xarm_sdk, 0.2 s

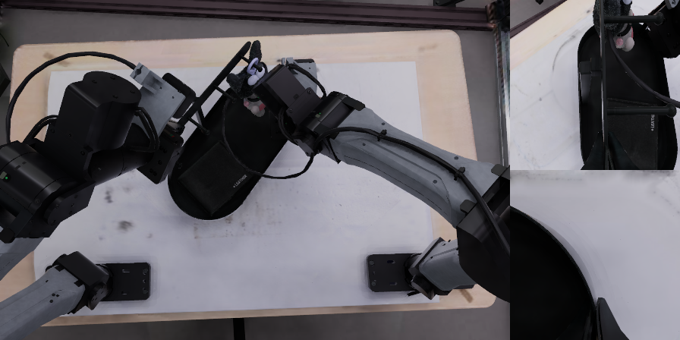R 307 -74 69, 43 4 -90, 5 -100 -3, 5. L 232 117 235, 44 -43 -79, -64 -77 6, 2. Camera 60 6 799, 19 -1 -98, -3 -100 0
right.set_servo_cartesian([306.9, -74.2, 68.7, -178.4, -25.3, 2.1])
right.set_gripper_position(40)
left.set_servo_cartesian([231.6, 116.9, 235.2, 175.7, -37.6, -36.9])
left.set_gripper_position(18)

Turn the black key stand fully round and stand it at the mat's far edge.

right.set_servo_cartesian([298.0, -94.6, 74.9, -179.8, -27.0, -11.3])
right.set_gripper_position(0)
left.set_servo_cartesian([269.1, 113.4, 235.9, 175.9, -39.1, -51.0])
left.set_gripper_position(1)
